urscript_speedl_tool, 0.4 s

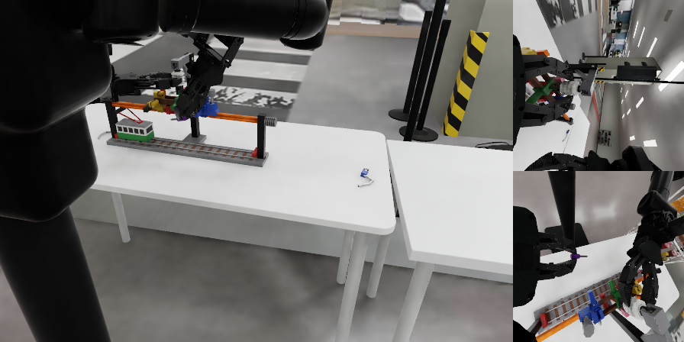R -193 360 914, -50 87 4, 52 27 81, 14. L -242 312 1096, 88 3 48, 48 -2 -88, 35. Camera 559, 0 50 86, 100 -1 0

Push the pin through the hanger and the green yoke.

speedl(in_tool([0.000, 0.000, 0.000, 0.00, 0.00, 0.00]), a=5) # right
rq_move(255) # right
speedl(in_tool([-0.008, -0.003, 0.005, 0.00, 0.00, 0.00]), a=5) # left
rq_move(255) # left
